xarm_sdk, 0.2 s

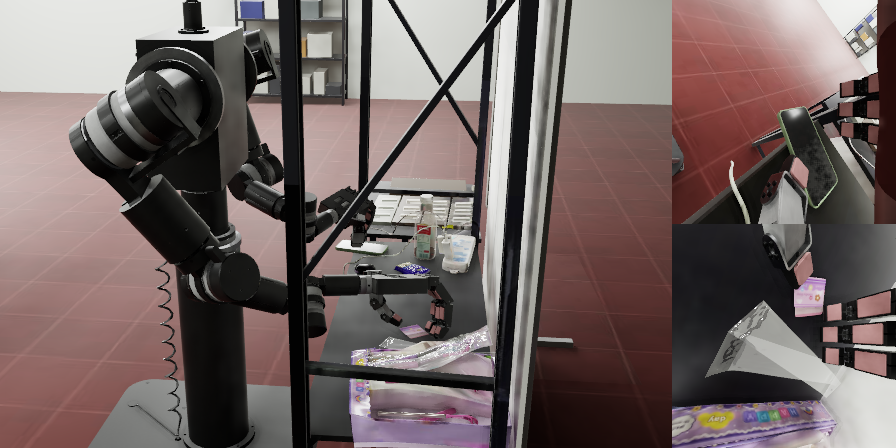R 528 -46 25, 27 74 -62, 87 -46 -16, 64, tips -26 91 161, -15 155 180, -24 180 158, -21 199 131. L 342 485 54, 76 23 -60, 30 -95 1, 93, tips -28 -95 160, 10 -193 196, 2 -216 170, 2 -234 140. Camera 518 -1775 925, -10 93 -34, 99 10 0
right.set_servo_cartesian([528.4, -45.7, 24.6, -165.1, -50.4, 50.6])
right.set_gripper_position(468)
right.move_thumb(-26.4, 91.1, 160.9)
right.move_index(-15.1, 155.0, 180.5)
right.move_middle(-23.9, 179.8, 158.4)
right.move_ring(-21.2, 199.3, 130.9)
left.set_servo_cartesian([341.5, 484.9, 53.6, 179.1, -53.1, 18.2])
left.set_gripper_position(645)
left.move_thumb(-27.8, -95.4, 160.5)
left.move_index(9.8, -193.0, 196.0)
left.move_middle(2.4, -216.1, 170.5)
left.move_ring(2.0, -234.1, 140.0)

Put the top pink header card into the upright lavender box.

right.set_servo_cartesian([508.3, -46.9, 23.6, -164.7, -50.4, 50.2])
right.set_gripper_position(463)
right.move_thumb(-26.1, 91.3, 160.7)
right.move_index(-15.4, 155.2, 180.7)
right.move_middle(-23.3, 180.3, 158.9)
right.move_ring(-20.8, 199.8, 131.2)
left.set_servo_cartesian([341.6, 484.8, 53.8, 179.1, -53.1, 18.1])
left.set_gripper_position(642)
left.move_thumb(-27.5, -95.8, 159.9)
left.move_index(9.3, -192.7, 195.8)
left.move_middle(2.1, -215.9, 170.4)
